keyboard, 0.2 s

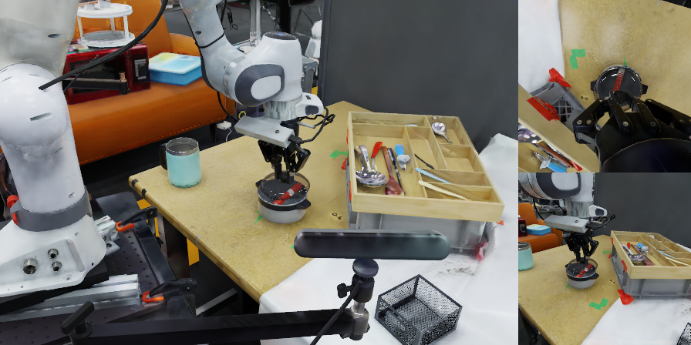R 62 605 1002, 5 100 3, -79 2 62, 32. Camera 710, 0 51 86, 100 0 0

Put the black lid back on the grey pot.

> f5 x32
